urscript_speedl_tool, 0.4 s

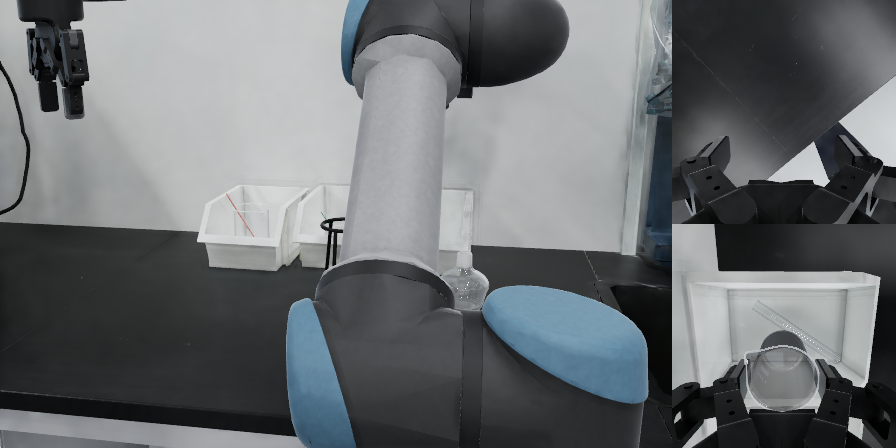R 164 243 1352, 0 100 -1, -20 -1 -98, 52. L -343 96 946, 1 100 2, 62 1 -79, 85. Camera 411, 0 25 97, 100 0 0

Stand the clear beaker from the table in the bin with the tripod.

speedl(in_tool([0.057, 0.109, 0.116, 0.00, 0.00, 0.00]), a=5) # right
rq_move(218) # right
speedl(in_tool([0.000, 0.000, 0.000, 0.00, 0.00, 0.00]), a=5) # left
rq_move(0) # left
